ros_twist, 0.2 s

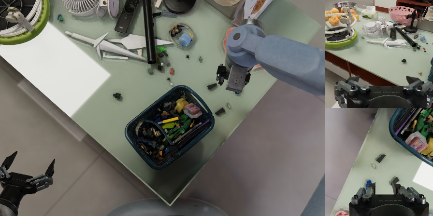R 492 -212 109, -1 0 -100, 31 95 0, 37. L 292 333 206, 78 -22 -59, -25 -97 3, 103. Camera 127 4 1285, 25 -1 -97, -5 -100 0

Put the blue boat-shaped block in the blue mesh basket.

right_twist: {linear: {x: 0.043, y: -0.085, z: -0.086}, angular: {x: 0.01, y: 0.00, z: 0.26}}
right_gripper: {position: 0.038}
left_twist: {linear: {x: 0.000, y: 0.000, z: 0.000}, angular: {x: 0.00, y: 0.00, z: 0.00}}
left_gripper: {position: 0.103}
